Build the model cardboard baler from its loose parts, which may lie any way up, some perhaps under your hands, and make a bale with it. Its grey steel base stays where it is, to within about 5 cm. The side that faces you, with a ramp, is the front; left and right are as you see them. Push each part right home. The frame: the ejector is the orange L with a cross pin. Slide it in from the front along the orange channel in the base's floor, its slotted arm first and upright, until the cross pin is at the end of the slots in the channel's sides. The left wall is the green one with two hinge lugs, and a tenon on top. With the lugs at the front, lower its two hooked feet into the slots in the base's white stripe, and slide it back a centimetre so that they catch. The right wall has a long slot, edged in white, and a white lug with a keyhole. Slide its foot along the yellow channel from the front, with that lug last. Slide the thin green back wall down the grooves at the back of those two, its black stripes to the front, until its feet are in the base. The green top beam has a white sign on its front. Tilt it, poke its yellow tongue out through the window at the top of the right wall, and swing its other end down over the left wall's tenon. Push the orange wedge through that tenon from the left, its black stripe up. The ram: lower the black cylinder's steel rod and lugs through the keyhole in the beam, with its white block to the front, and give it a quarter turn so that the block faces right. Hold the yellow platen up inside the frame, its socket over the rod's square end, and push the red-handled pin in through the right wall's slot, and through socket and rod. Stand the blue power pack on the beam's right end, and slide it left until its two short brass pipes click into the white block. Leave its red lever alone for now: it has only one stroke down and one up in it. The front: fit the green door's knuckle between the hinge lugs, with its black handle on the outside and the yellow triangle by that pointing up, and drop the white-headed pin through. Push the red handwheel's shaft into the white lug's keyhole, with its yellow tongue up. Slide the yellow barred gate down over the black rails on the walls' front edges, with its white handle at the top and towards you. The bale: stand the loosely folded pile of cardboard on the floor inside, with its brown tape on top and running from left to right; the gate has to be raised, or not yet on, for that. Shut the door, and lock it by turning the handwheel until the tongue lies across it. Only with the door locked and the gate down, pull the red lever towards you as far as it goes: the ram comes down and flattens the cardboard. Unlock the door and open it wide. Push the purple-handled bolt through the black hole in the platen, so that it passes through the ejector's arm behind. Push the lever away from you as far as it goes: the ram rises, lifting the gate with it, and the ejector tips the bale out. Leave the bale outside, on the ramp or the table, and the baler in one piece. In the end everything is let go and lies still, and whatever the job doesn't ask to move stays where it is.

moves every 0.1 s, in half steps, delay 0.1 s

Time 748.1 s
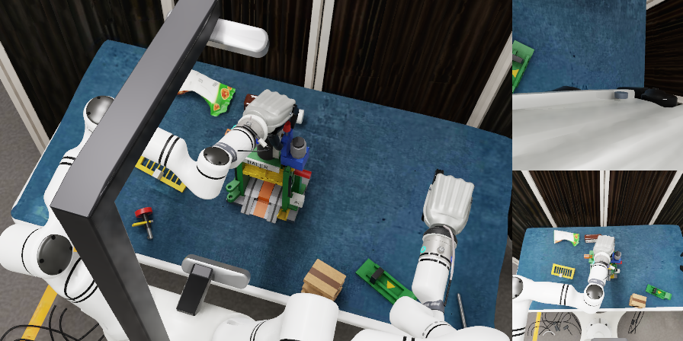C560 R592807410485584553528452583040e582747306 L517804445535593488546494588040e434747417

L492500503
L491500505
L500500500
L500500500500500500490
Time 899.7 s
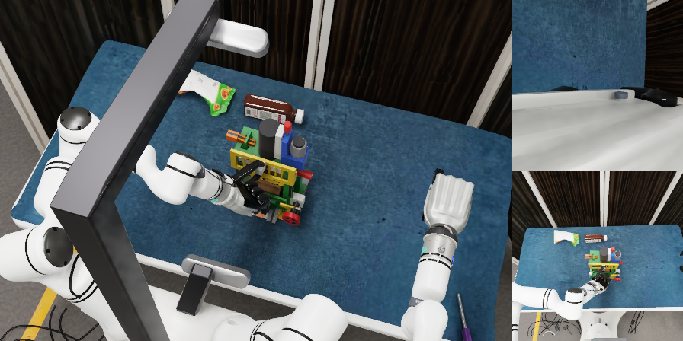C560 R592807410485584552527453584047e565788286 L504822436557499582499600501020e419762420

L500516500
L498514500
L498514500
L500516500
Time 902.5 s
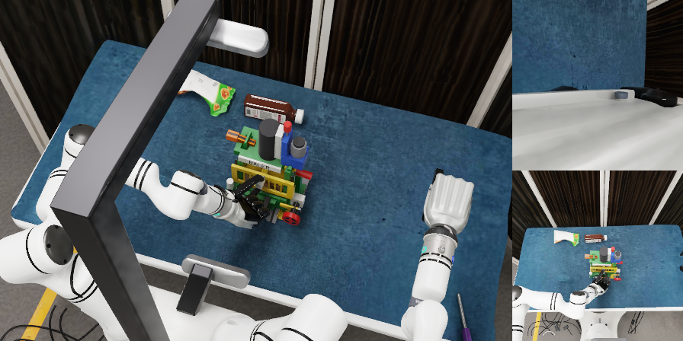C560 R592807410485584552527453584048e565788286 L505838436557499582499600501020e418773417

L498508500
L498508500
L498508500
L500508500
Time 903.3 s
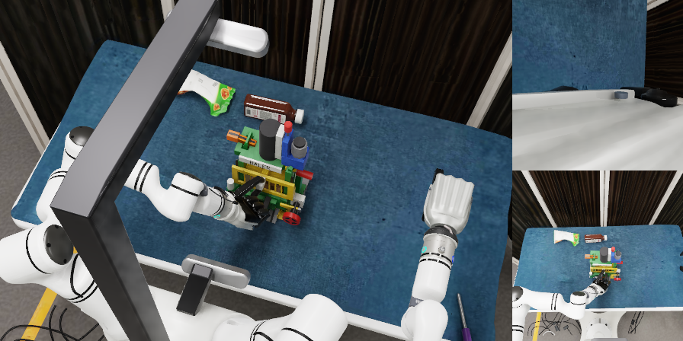C560 R592807410485584552527453584048e565788286 L505840436557499582500600501020e418774417

hold
hold
L498500498500500500516
L498500498500500500516
L500500500500500500514
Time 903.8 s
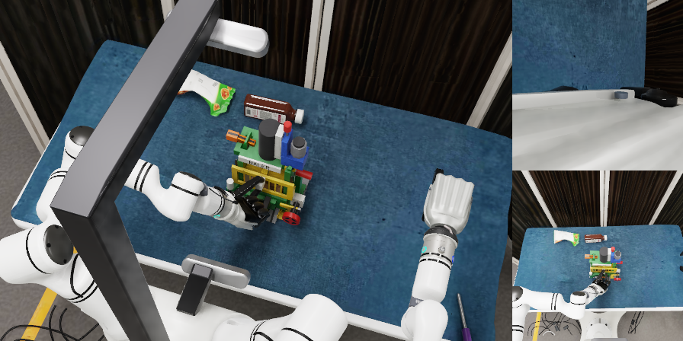C560 R592807410485584552527453584048e565788286 L505840436557499582500600501023e418774417

L500502500500500500505
hold
hold
hold
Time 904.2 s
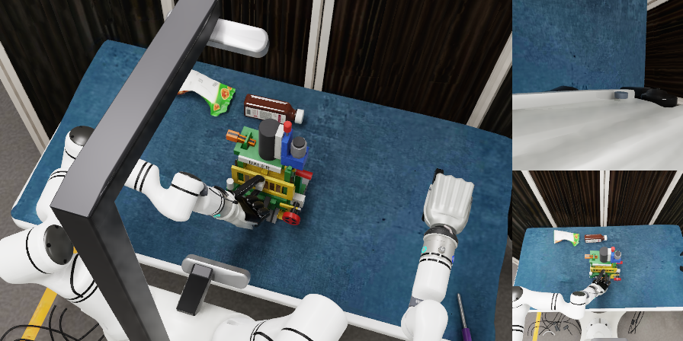C560 R592807410485584552527453584048e565788286 L505839436557499582500600502026e418774417

L491502487
L484502476
L474502459
L467502449
L464496453487502493500
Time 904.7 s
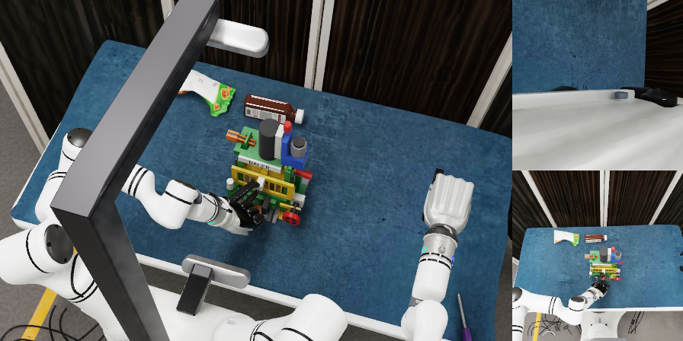C560 R592807410485584552527453584048e565788286 L501839431557499582500600502026e415775417

L465488461475500484500
L470468481468496479500
L475456488466496477500
L480434504466494475500
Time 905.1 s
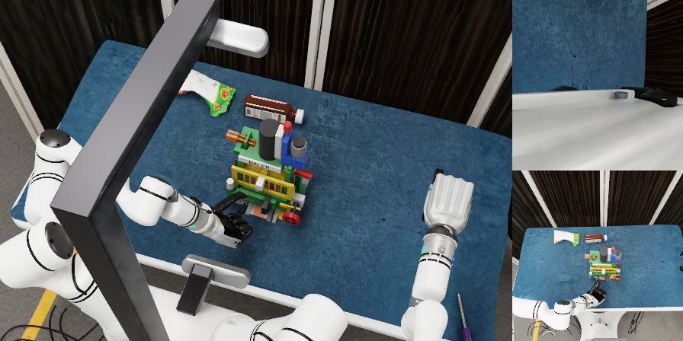C560 R592807410485584552527453584048e565788286 L495836424557507582510598484026e402774416

L483424510466494477500
L492402523468492475500
L497390532470490473500
L509386537473490471500
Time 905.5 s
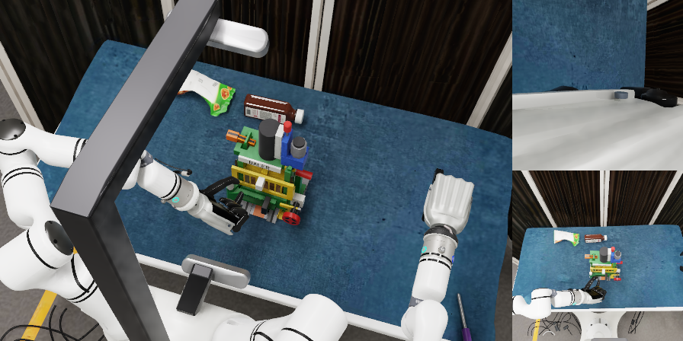C560 R592807410485584552527453584048e565788286 L492821425557517580526589462026e388764414

L515392537473490471500
L521410532471492469500
L522430526471496469500
L522450518471498471500
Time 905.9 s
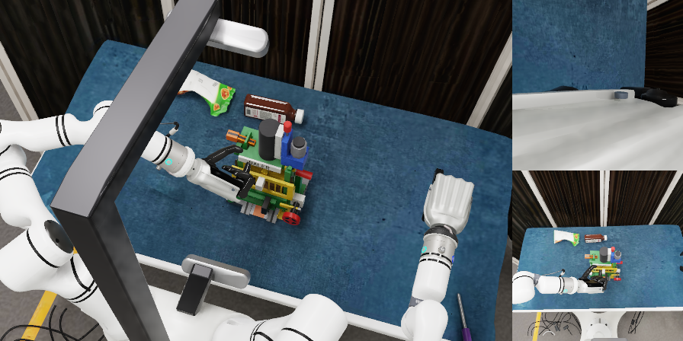C560 R592807410485584552527453584048e565788286 L496801431558520579545573448026e383762412

L523460516471498471500
L523470512469500471500
L523476510469500471500
L523484510469500471500
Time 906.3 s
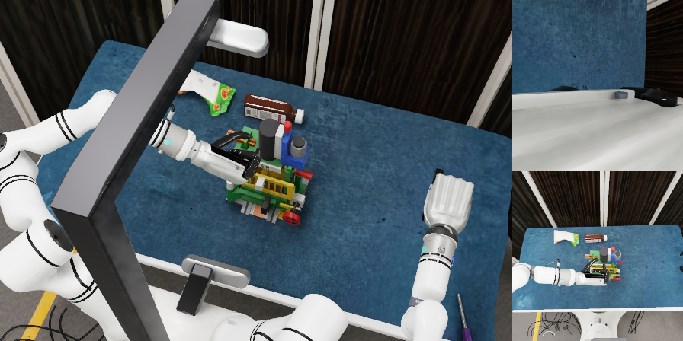C560 R592807410485584552527453584048e565788286 L500793435562524575557551436026e385772411

L525488508469502471500
L525494508469502471500
L527496509469502471500
L527500509468502473500
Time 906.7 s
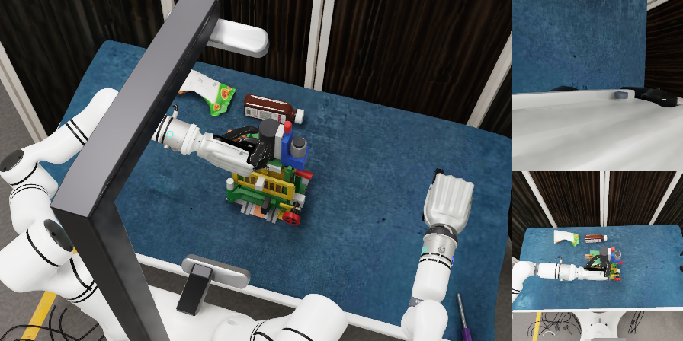C560 R592807410485584552527453584048e565788286 L505792437568525569564524427026e391783409

L529502511470502473500
L533506517480502482500
L532508519489502491500
L527504517495502493500
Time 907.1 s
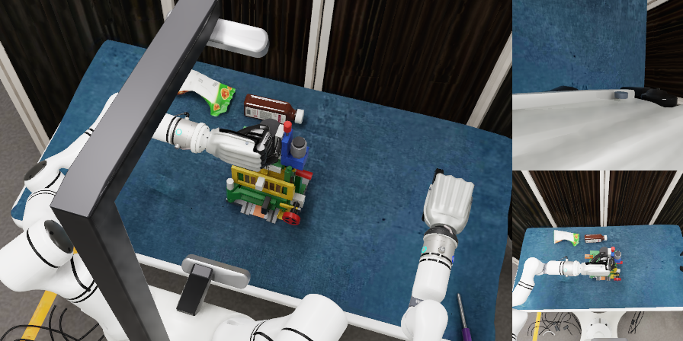C560 R592807410485584552527453584048e565788286 L511793440572526564566503425026e400790408

L521504514
L519502512
L515500511
L513498509
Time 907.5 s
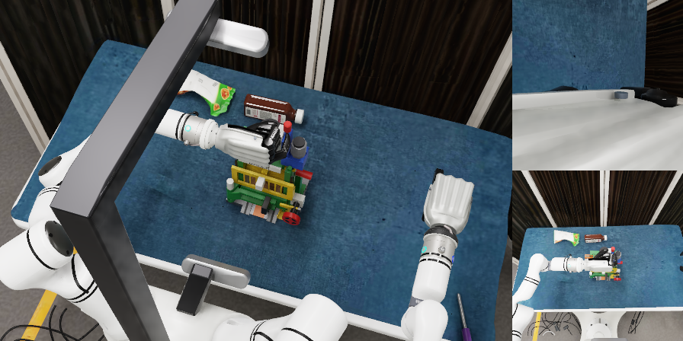C560 R592807410485584552527453584048e565788286 L515795443573526563565500424026e407789409

L510498505
L510498505
L509498507
L511498509
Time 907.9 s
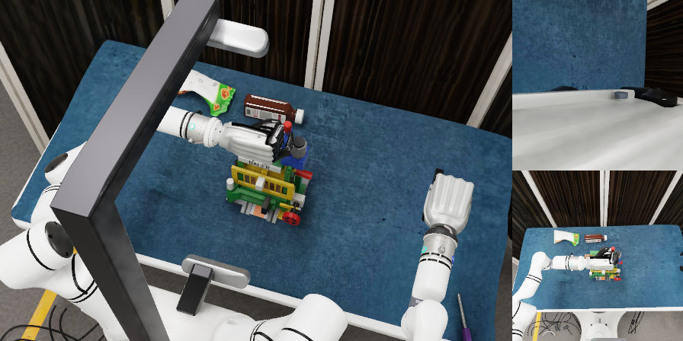C560 R592807410485584552527453584048e565788286 L516795445573526563565500424027e410788410

L510498505
L506496501500500500471
L502496498500500500471
L500496500500500500489
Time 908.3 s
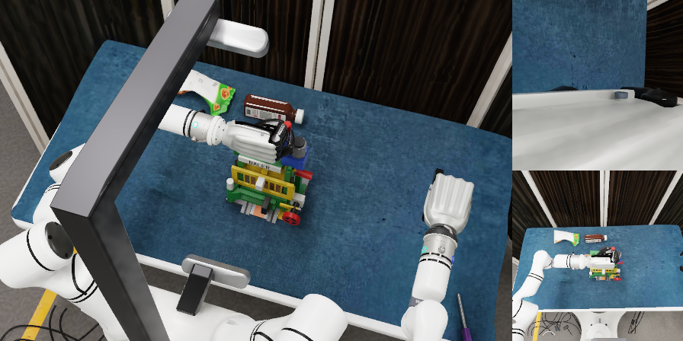C560 R592807410485584552527453584048e565788286 L518796445573526563565500424015e412787411

L500496500500500498488
L500496500500500498488
L500496500
L500496500
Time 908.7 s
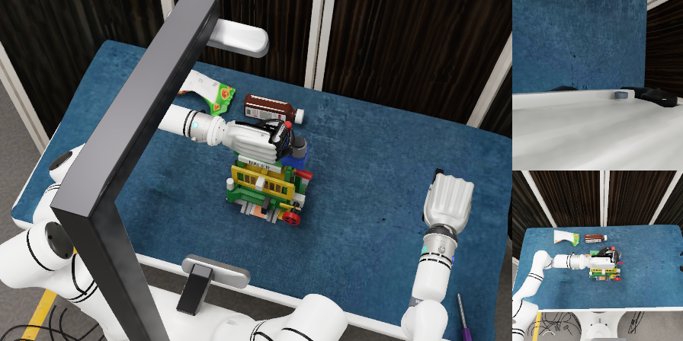C560 R592807410485584552527453584048e565788286 L518796445573526563565500424016e412787411

L500496500
L500496500
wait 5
L500498498506500499490
L499498494512500495490
L499502492514500495490
L499502492514500495490
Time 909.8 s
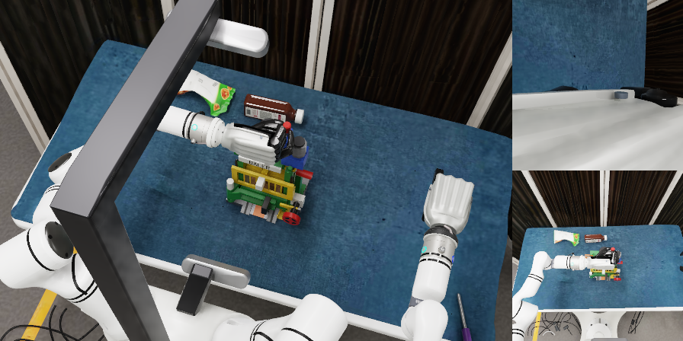C560 R592807410485584552527453584048e565788286 L518795445574521564565503424016e411788410

L497502492523500492490
L497502490527500490490
L497502488527500490490
L497504488529500489490
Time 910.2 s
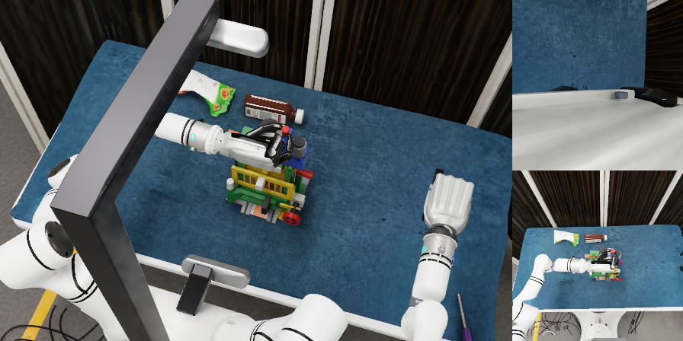C560 R592807410485584552527453584048e565788286 L517796443575506566566512425016e411791408

L495506486529500489490
L495506488529500491490
L497504494516500495490
hold
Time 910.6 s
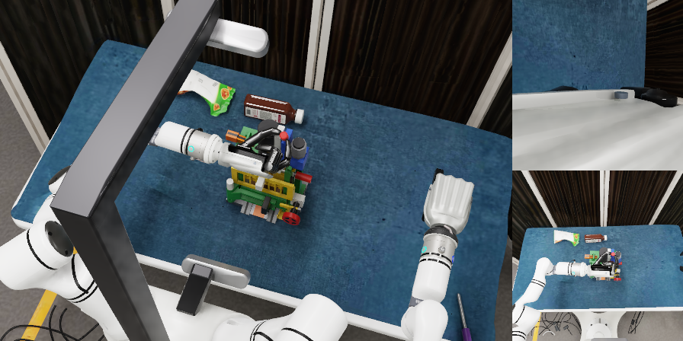C560 R592807410485584552527453584048e565788286 L516796440574487565567522429016e411794406

hold
hold
hold
hold
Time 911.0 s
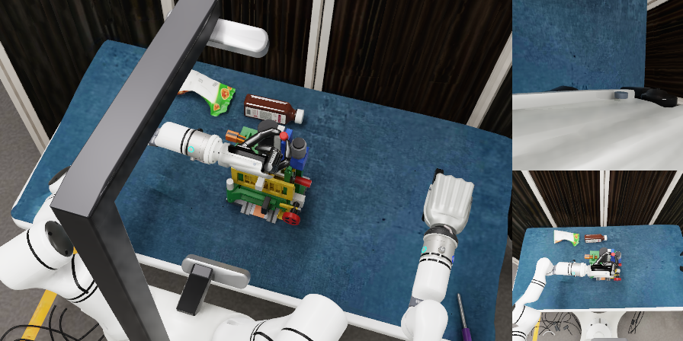C560 R592807410485584552527453584048e565788286 L516796440574486565567522429016e411794406

hold
hold
hold
hold
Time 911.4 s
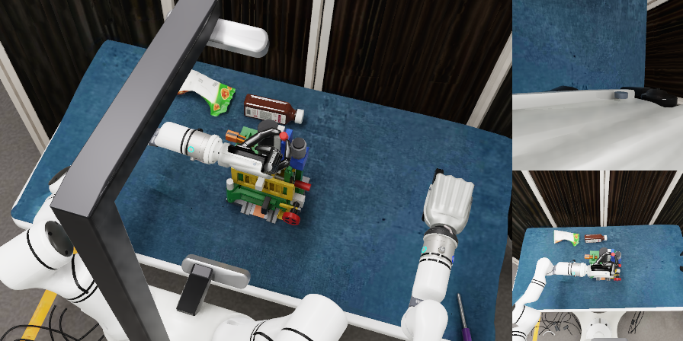C560 R592807410485584552527453584048e565788286 L516796440574486565567522429016e411794406

hold
L500502498504500498490
L500502496510500497490
L498504496510500497490
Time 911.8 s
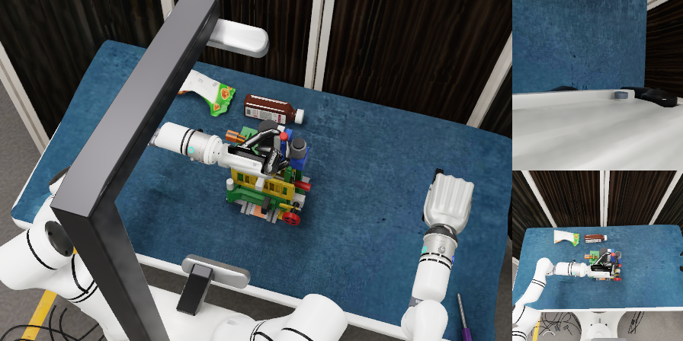C560 R592807410485584552527453584048e565788286 L516796440574484565567523429016e411794406

L498504496508500497490
L499504494508500497490
L499506494510500497490
L500500500500500500490
